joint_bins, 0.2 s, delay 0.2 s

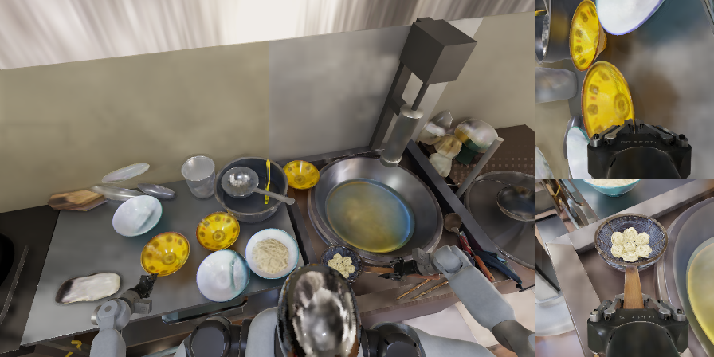R joints -127 4 69 98 33 -4 -62, 338 -380 90, 14 55 -83, 96 -28 -2, 27. L joints 140 -51 -88 -110 28 -25 29, 290 571 99, 73 -5 -69, -68 5 -73, 4. Camera -118 74 1267, 63 3 -77, 4 -100 -1

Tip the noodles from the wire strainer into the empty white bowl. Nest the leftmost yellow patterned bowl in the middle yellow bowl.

128 128 128 128 128 128 128 0 132 128 120 125 121 128 133 0
